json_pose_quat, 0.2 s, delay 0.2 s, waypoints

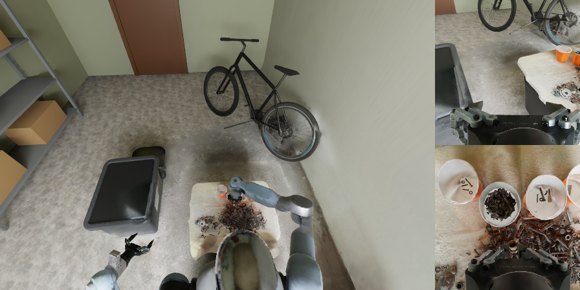R 527 -72 94, 6 -1 -100, -19 -98 0, 14. L 302 456 238, 77 -30 -56, -37 -93 0, 103. Camera -48 61 1356, 67 -3 -74, -5 -100 -1
{"right": {"position": [0.527, -0.072, 0.094], "rotation": [0.001, 0.995, -0.095, 0.030], "gripper": 0.014}, "left": {"position": [0.302, 0.456, 0.238], "rotation": [0.087, 0.867, -0.164, 0.462], "gripper": 0.103}}

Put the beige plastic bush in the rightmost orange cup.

{"right": {"position": [0.575, -0.172, 0.122], "rotation": [0.019, 0.991, -0.125, 0.047], "gripper": 0.000}}
